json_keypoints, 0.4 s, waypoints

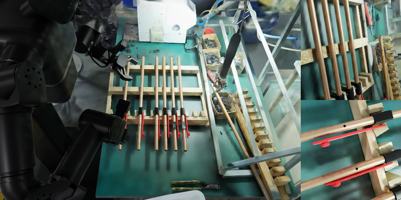R 235 -132 116, 8 32 -94, 97 -26 -1, 12. L 262 222 146, 82 -12 -56, -16 -99 -1, 107. Camera 384 -610 1039, -4 60 -80, 100 6 0
{"right": {"points": [225.3, -171.3, 228.9, 219.6, -128.2, 115.9, 250.8, -136.7, 115.7]}, "left": {"points": [164.2, 237.2, 213.5, 252.5, 159.8, 145.6, 272.3, 284.8, 146.8]}}

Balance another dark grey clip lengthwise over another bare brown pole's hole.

{"right": {"points": [266.3, -115.4, 229.9, 257.1, -73.8, 116.8, 285.3, -76.9, 117.0]}}
